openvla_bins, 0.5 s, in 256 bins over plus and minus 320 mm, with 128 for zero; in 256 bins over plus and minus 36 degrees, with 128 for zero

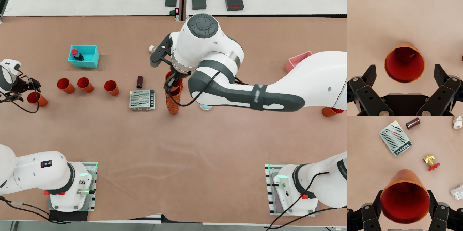R 0 -136 808, -21 19 96, 54 -80 27, 68. L -729 -102 1065, -3 32 95, 85 -50 19, 88. Camera 1061, -1 -32 -95

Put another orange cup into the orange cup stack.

127 128 128 128 128 129 80 128 128 128 128 130 128 255
